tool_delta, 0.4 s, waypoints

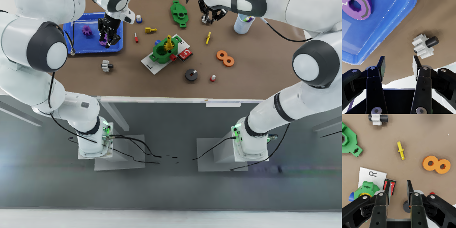R 190 802 729, 0 100 3, 83 2 -55, 30. L -317 885 657, -47 83 -29, 64 9 -76, 46. Camera 1001, 1 95 31, 100 -1 0

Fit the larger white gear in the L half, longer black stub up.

R497502502502497498501 L503554512526490538499
